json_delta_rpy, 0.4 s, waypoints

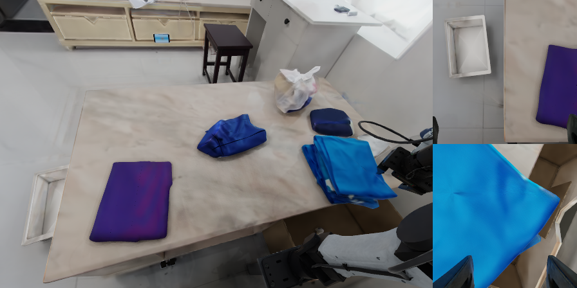R 129 -591 606, 7 -37 -93, -91 -41 9, 55. L 275 336 756, 47 0 -88, 2 -100 1, 98. Camera 55 -1 1011, 54 -24 -80, -25 -96 12

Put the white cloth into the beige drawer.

{"right": {"position": {"x": 133.2, "y": -100.5, "z": -7.4}, "rotation": {"roll": -13.3, "pitch": 3.8, "yaw": 5.1}, "grip": 0.57}, "left": {"position": {"x": 0.0, "y": 0.0, "z": 0.1}, "rotation": {"roll": 0.0, "pitch": -0.1, "yaw": 0.0}}}
